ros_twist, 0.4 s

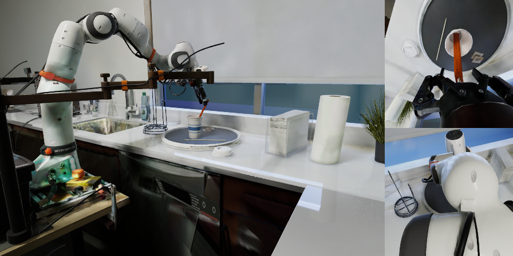R 687 -219 207, 25 -21 -95, 62 79 -1, 82. Camera -407 -1067 395, 74 63 -23, 65 -76 -2

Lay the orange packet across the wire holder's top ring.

twist: {linear: {x: 0.000, y: 0.000, z: 0.000}, angular: {x: -0.01, y: 0.01, z: 0.00}}
gripper: {position: 0.022}
